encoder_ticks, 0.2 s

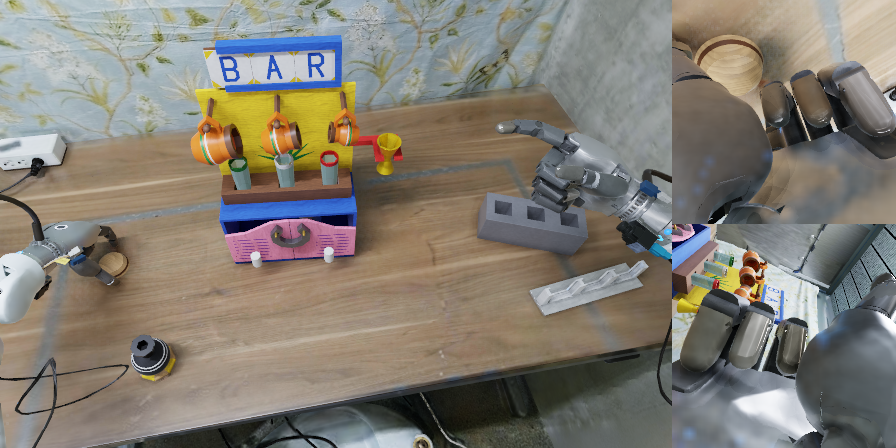R joints -79 -40 32 -110 56 -6 52, 423 -280 400, -11 98 19, -95 -16 27, 92, tips -68 -109 234, -70 -222 234, -22 -139 139, -2 -145 133, 13 -153 127. L joints 33 28 -5 -61 76 -31 -23, 642 396 13, 0 1 -100, 99 14 0, 80, tips -62 126 218, -65 223 219, -21 150 135, -3 156 125, 14 163 110. Camera 108 26 793, 57 -12 -82, -20 -98 0
1144,1595,2407,794,2690,1981,2641,92,-68,-109,234,-70,-222,234,-22,-139,139,-2,-145,133,13,-153,127,2424,2363,1990,1354,2909,1697,1792,80,-62,126,218,-65,223,219,-21,150,135,-3,156,125,14,163,110

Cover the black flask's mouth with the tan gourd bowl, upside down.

1144,1595,2407,794,2690,1981,2641,94,-68,-109,234,-69,-222,234,-22,-139,139,-2,-145,134,13,-153,127,2424,2363,1990,1354,2910,1697,1792,79,-62,126,218,-65,222,219,-21,150,135,-3,156,126,14,163,110
